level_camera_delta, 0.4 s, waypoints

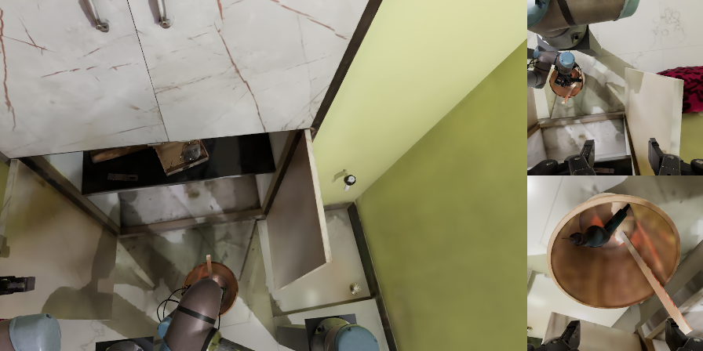R -85 1752 103, 38 81 44, -64 -11 76, 87. L -449 876 73, -2 99 14, -100 -1 -6, 58. Camera 1999, 10 93 36, 99 -10 0

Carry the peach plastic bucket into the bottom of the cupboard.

R592624425501502499500 L500500500500500500501
